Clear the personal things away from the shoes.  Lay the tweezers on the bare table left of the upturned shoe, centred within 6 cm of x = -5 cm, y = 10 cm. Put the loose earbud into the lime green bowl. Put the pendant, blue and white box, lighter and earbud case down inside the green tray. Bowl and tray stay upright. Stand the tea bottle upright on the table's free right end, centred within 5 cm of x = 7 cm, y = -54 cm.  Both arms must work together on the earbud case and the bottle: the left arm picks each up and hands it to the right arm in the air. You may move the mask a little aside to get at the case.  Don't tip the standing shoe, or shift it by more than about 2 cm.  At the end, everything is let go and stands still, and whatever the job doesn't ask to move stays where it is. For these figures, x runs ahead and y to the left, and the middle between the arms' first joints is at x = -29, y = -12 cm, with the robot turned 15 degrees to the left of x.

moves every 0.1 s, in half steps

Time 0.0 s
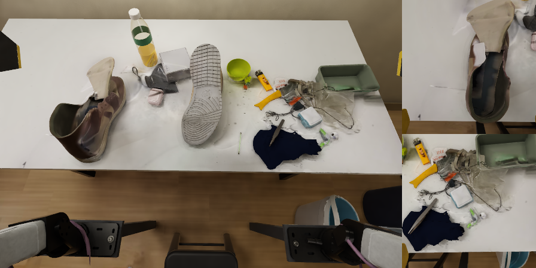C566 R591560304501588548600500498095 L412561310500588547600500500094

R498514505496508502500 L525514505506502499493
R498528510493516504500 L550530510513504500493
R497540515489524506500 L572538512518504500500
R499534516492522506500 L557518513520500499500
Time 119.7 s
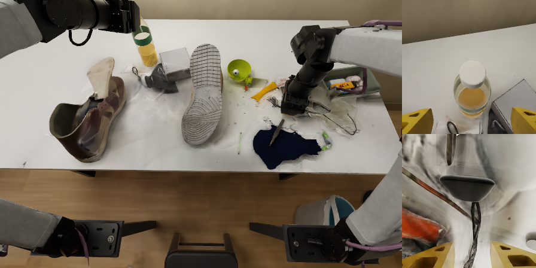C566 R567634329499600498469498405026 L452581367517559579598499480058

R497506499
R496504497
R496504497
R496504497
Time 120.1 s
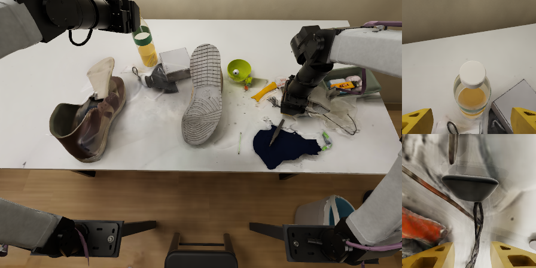C566 R567634329499600499468499405026 L452581367517559579598499480058

R497504495
R497504495
R497504495
R498502496
R496502497
R496502497
R496502497
R496502497
R496502497
R498502496499500498495
R498502496499500498495
R499500498500500500492
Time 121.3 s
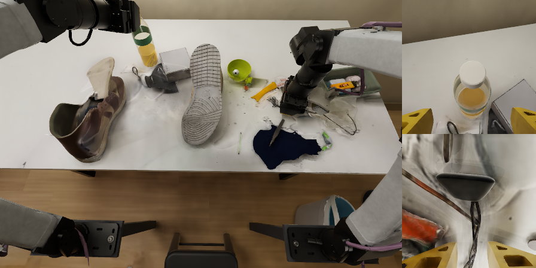C566 R566635329499600499468498405021 L452581367517559579598499480058

R501500497500500500492
R502500499500500500492
R502500499500500500493
R500500500500500500495
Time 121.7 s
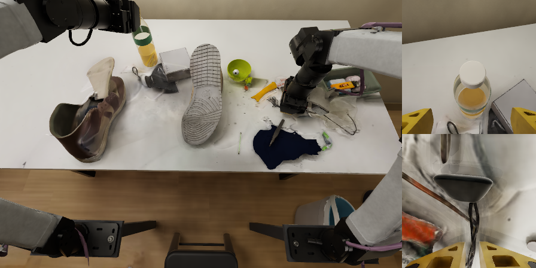C566 R566635329499600498468498405008 L452581367517559579598499480058

R500500500500500500495
R500500500500500500495
hold
hold
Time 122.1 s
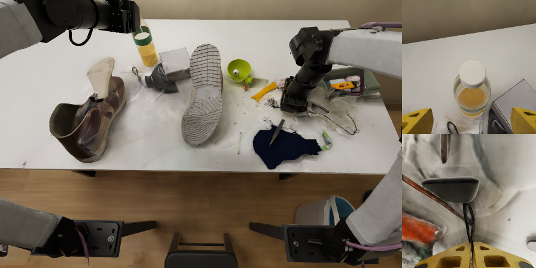C566 R566635329499600498468498405001 L452581367517559579598499480058

hold
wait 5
R500486500
R500472500
R500460500
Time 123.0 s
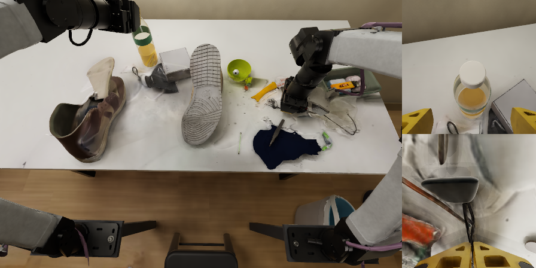C566 R566634328499600498468497405001 L452581367517559579598499480058

R501446502
R500438504
R500432504
R501442502
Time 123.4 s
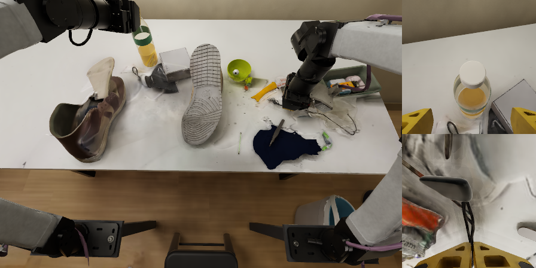C566 R566630328499600496468496405001 L452581367517559579598499480058

R501450502
R500460500
R499464503
R501464506507500501500
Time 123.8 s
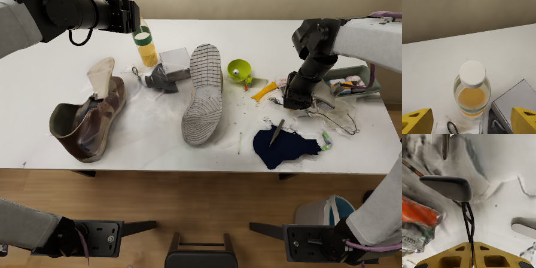C566 R566629328500600495468495405001 L452581367517559579598499480058

R499464507507500501500
R499464507507500501500
R499464507507500501500
R500464509509500500500
R500464509509500500500
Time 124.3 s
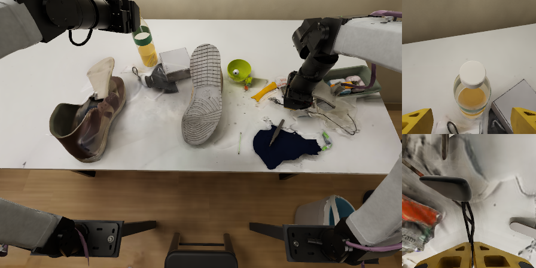C566 R566628328499600495468495405001 L452581367517559579598499480058

R500468509507500501500
R499474507506500499500
R500478504
R500480504
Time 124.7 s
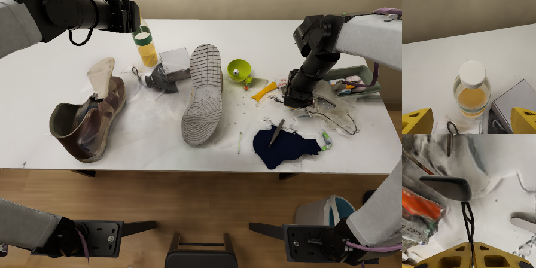C566 R566627328499600496468496405001 L452581367517559579598499480058

R500480504
R500480504
R500480504
R500480504
R502480504
R502484504
R502492504
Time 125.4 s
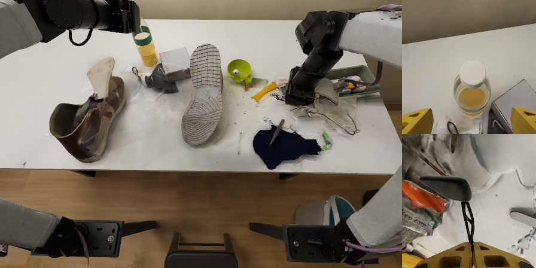C566 R566625329500600498468498405001 L452581367517559579598499480058

hold
hold
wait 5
R507476501
R514452504
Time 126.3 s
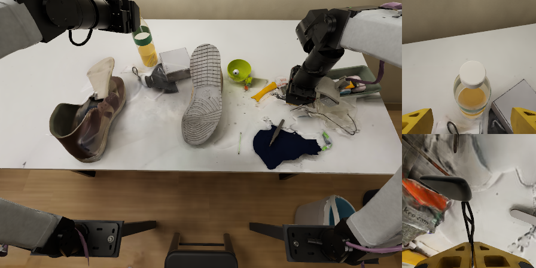C566 R566623329500600499468499405001 L452581367517559579598499480058

R523434508
R528430506
R548444504496494500500
R562458506496486500500
